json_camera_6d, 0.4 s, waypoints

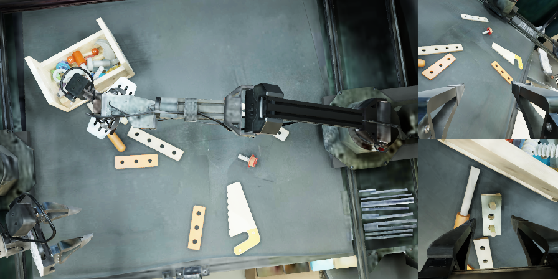R -234 -71 1072, -16 -2 99, 54 -84 7, 53. L -267 177 888, 83 -22 51, 50 71 -49, 61. Camera 1097, 0 -9 -100
{"right": {"position": [-0.234, -0.071, 1.072], "rotation": [-0.825, -0.547, -0.142, 0.542, -0.837, 0.074], "gripper": 0.053}, "left": {"position": [-0.267, 0.177, 0.888], "rotation": [0.257, -0.663, -0.703, 0.497, 0.715, -0.493], "gripper": 0.061}}

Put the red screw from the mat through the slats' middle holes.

{"right": {"position": [-0.204, -0.068, 1.009], "rotation": [-0.764, -0.618, -0.189, 0.624, -0.781, 0.029], "gripper": 0.053}, "left": {"position": [-0.267, 0.177, 0.888], "rotation": [0.257, -0.663, -0.704, 0.497, 0.715, -0.492], "gripper": 0.061}}
